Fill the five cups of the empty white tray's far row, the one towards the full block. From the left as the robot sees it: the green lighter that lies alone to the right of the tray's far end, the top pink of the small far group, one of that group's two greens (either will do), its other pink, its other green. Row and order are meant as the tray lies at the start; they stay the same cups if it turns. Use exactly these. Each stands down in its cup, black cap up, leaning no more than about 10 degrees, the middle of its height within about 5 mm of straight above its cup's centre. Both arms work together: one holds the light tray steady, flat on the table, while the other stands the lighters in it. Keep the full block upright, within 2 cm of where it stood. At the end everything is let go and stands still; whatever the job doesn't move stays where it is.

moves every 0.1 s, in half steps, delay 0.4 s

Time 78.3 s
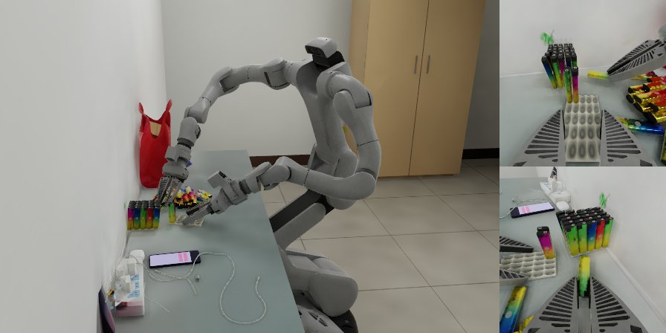C520 R416698689471568433405488529019e483611816 L442704670416553509511501599065e592655628 E500530

R523458507524444582500
R527466499527442579500
R529470494530442578500
R524468482532440579500
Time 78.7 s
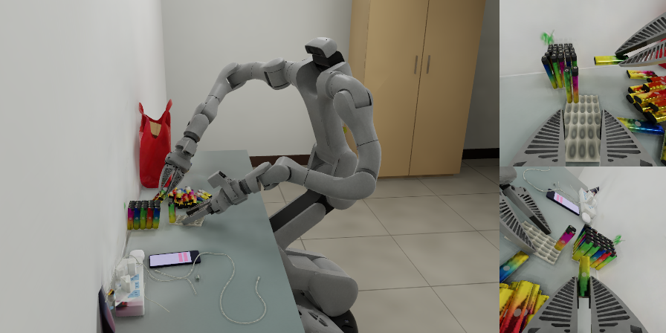C520 R418686691463557426425435487019e491608824 L442704670416553509511501599065e592655628 E500530

R504436462531432590500
R518470462538428584500
R523492460539428578500
R517504455537426572500
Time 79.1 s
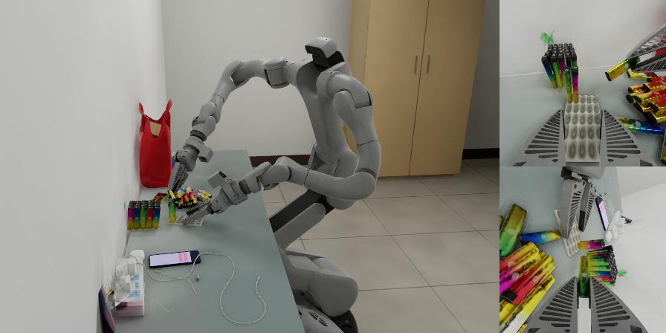C520 R426684692465553423480415451019e494605827 L442704670416553509511501599065e592655628 E500530

R514510447536422570500
R507516442535418567500
R502522439534414564500
R495516449523438541500
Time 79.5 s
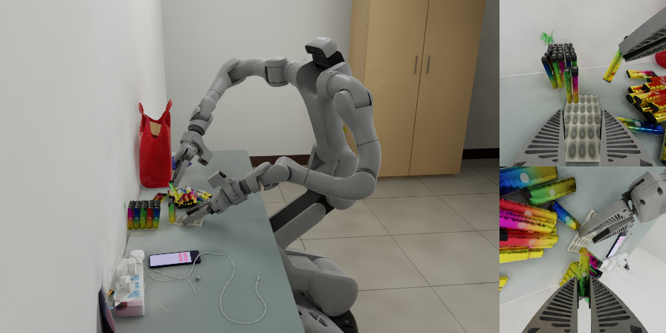C520 R430680685474556421555442440019e489604823 L442704670416553509511501599065e592655628 E500530

R493508459513464519500
R491506472507486508500
R490506478
R491504487
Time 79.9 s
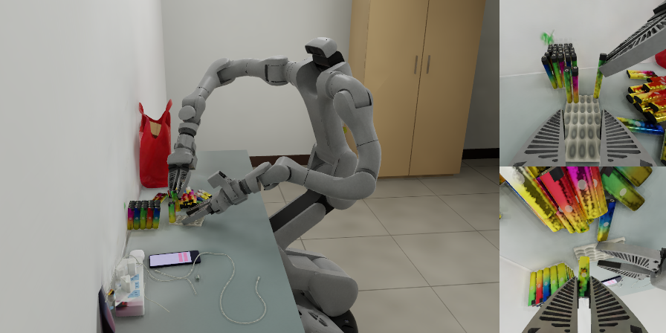C520 R433687676490567426596488477019e476602811 L442704670416553509511501599065e592655628 E500530

R493502492
R496498494
R496496494
R496494494
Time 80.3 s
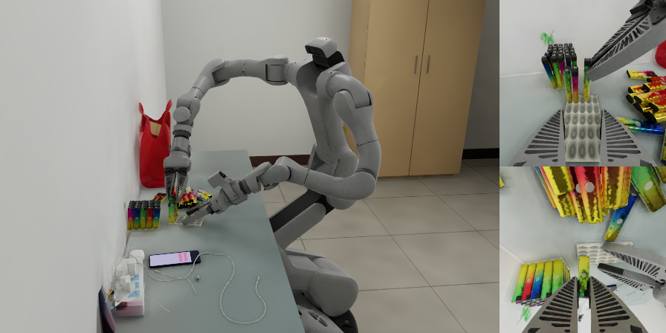C520 R432689672494570429599495487019e471602804 L442704670416553509511501599065e592655628 E500530

R495494496
R497494496
R497496496
R497496496
R497496496
R498498499
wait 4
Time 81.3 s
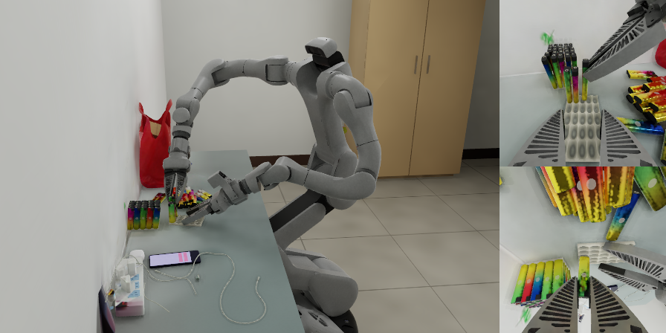C520 R431689671494570429599495487019e470602803 L442704670416553509511501599065e592655628 E500530

R499504497
R502510496
R504514497
R504516500
R502514501
R500514500
R496512503
R494510504
R498510504
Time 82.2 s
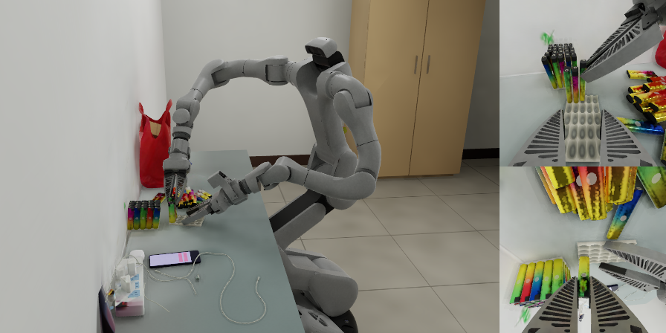C520 R431690670494569428599495486019e470602802 L442704670416553509511501599065e592655628 E500530

R504512502
R508516502
R507516503
R506514505
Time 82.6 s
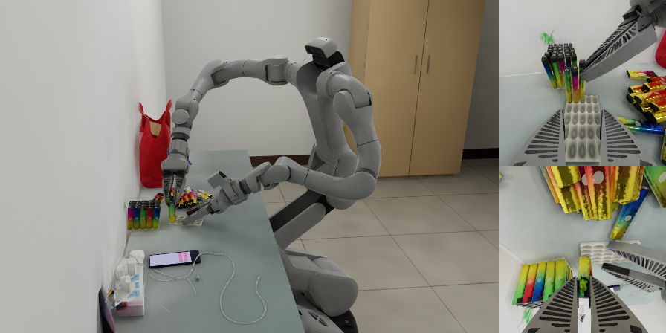C520 R429690670493569428599495486019e470603802 L442704670416553509511501599065e592655628 E500530

R504512506
R504512506
R504512506
R504512506
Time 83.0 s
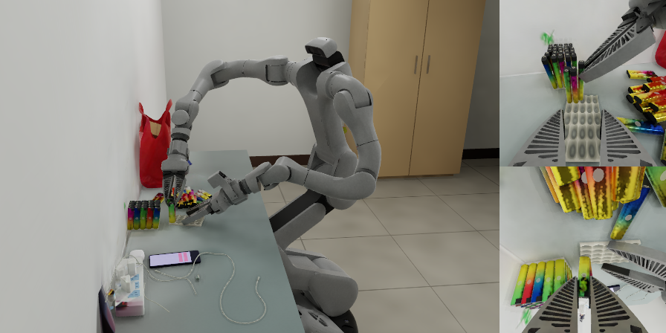C520 R430691669494569428599495486019e470603802 L442704670416553509511501599065e592655628 E500530

R504512506
R505510504
R505510504
R504510506
R504510506
R505510504
R505510504
R504508506
R504508506
R504510506
R505510504
R505500504
R504490506
R506486505
R507484503
R505492503
R502500501
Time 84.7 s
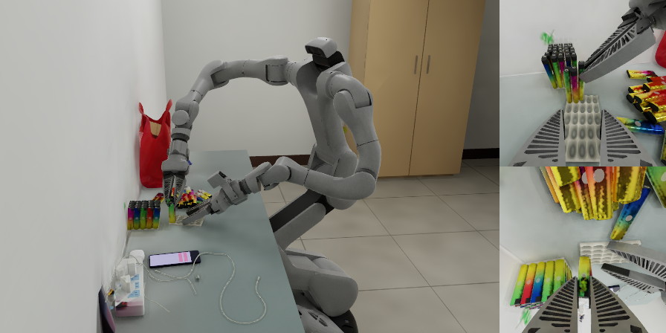C520 R430691670494569428599495487019e470603802 L442704670416553509511501599065e592655628 E500530

hold
hold
hold
hold
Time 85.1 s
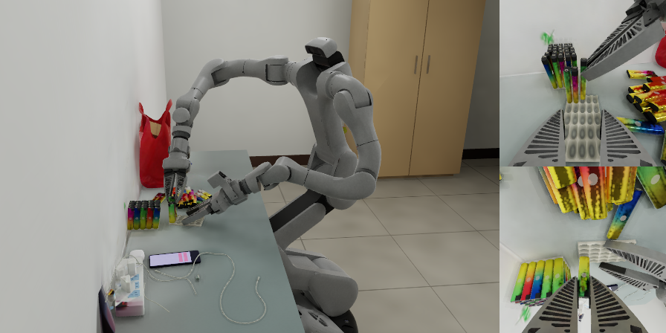C520 R431689670494569428599495487019e470602803 L442704670416553509511501599065e592655628 E500530

R505506503
R509512504
R508510502
R503508499
R498508499
R498508499
R498508499
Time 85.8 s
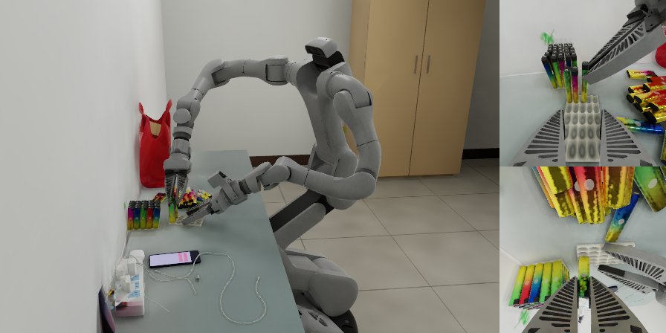C520 R432690671494570429599495487019e470602803 L442704670416553509511501599065e592655628 E500530

R496508500
R490506502
R492506503
R496508503
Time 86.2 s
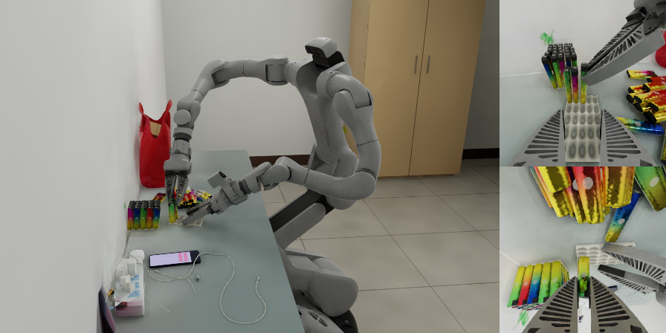C520 R432691670494569428599495486019e471603803 L442704670416553509511501599065e592655628 E500530

R502510501
R502508501
R502506501
R502504501
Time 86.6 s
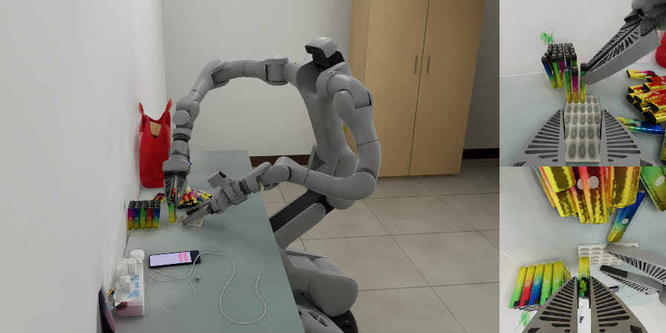C520 R431691670494569428599495486019e470603802 L442704670416553509511501599065e592655628 E500530

R502504501
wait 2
R504502500500500504500
R505502498502500510500
R507502499501500512500
R506502501501498512500
R504500502502500505514
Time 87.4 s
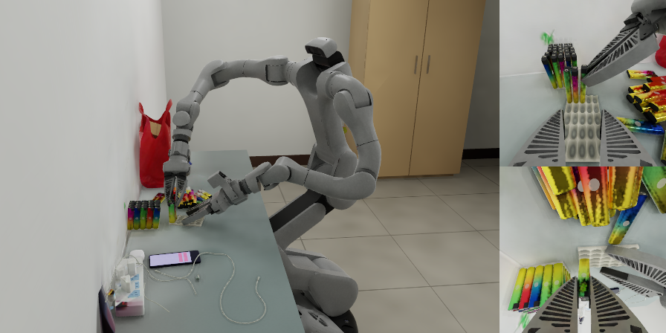C520 R431692670493569428599496486019e470603802 L442704670416553509511501599065e592655628 E500530

R502500501502500501509
R499498502500500500505
R499494502
R500484513
